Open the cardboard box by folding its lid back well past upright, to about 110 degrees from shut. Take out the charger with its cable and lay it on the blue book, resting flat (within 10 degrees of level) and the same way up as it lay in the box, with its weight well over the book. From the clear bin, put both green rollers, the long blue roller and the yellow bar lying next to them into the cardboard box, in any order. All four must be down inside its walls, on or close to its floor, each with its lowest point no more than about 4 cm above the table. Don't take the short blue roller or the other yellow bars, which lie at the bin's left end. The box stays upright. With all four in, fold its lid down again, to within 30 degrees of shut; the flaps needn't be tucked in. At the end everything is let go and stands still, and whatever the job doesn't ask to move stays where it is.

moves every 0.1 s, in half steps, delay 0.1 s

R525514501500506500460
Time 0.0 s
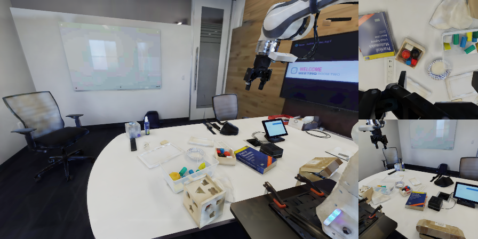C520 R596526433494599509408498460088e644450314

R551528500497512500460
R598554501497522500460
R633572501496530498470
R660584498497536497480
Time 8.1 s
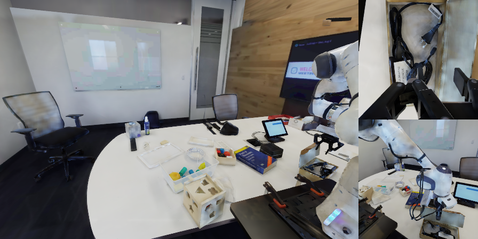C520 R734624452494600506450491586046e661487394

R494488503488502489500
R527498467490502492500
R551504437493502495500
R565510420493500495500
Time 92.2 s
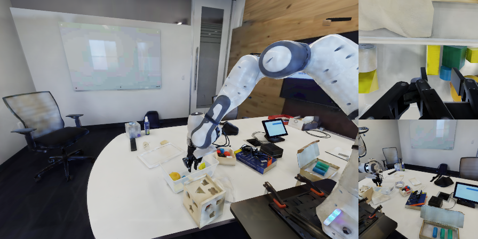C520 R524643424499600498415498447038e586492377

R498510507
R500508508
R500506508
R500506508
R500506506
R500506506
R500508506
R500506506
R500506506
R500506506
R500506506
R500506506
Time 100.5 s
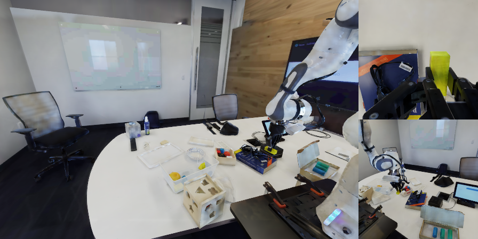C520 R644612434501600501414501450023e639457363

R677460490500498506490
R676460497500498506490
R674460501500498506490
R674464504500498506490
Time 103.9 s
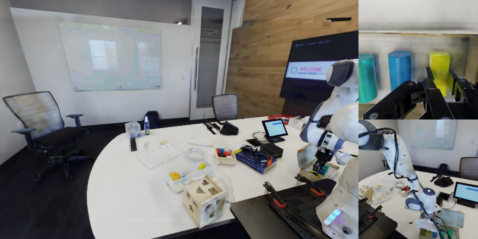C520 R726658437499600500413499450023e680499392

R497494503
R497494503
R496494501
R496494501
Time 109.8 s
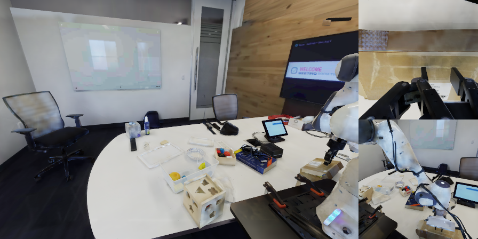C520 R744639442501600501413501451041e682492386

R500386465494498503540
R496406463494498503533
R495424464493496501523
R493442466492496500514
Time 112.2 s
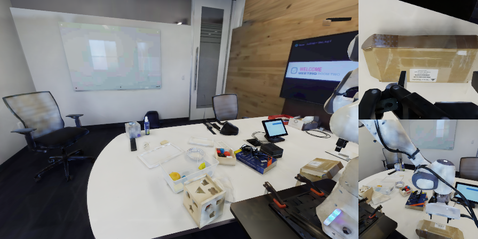C520 R746613437499600500414499449088e676475376

hold
hold
hold
hold
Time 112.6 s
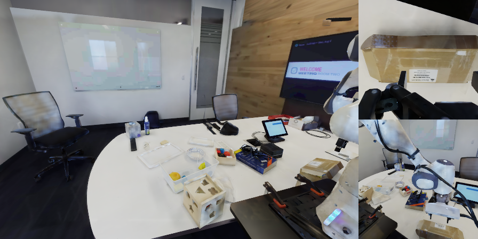C520 R746614437499600500414499450088e675475376

hold
hold
hold
hold
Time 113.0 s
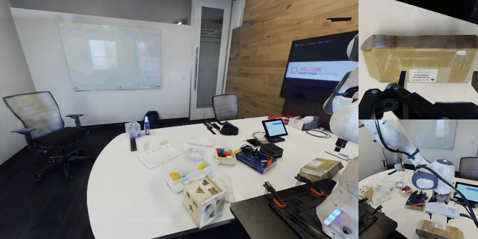C520 R746614437500600499413499450088e675475376

hold
hold
hold
hold
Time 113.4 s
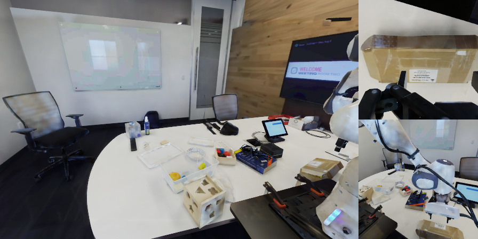C520 R746614437500600499413499450088e675475376

hold
hold
hold
hold
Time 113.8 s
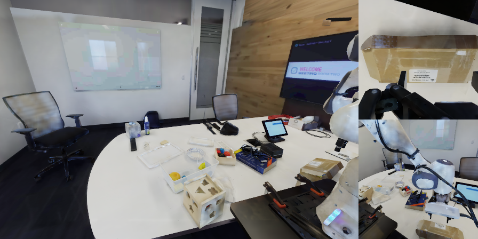C520 R746614437500600499413499450088e675475376

hold
hold
hold
hold
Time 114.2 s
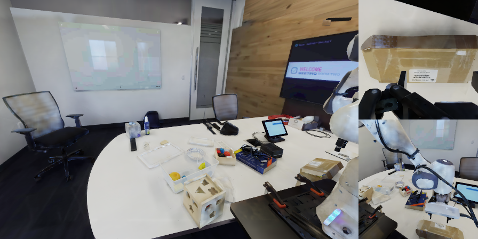C520 R746614437500600499413499450088e675475376

done
